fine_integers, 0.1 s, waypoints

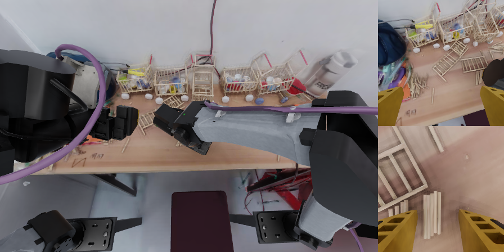R 270 -46 19, 32 -21 -93, -51 -86 1, 48. L 261 172 232, 71 -18 -68, -25 -97 -1, 93. Camera 48 9 540, 47 -4 -88, -3 -100 3
26965,-4560,1924,28674,-7867,5572,4765,26100,17175,23153,27712,-3593,12180,9275

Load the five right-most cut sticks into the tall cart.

27032,-4660,803,28449,-7710,5361,4709,26114,17177,23205,27701,-3618,12224,9299
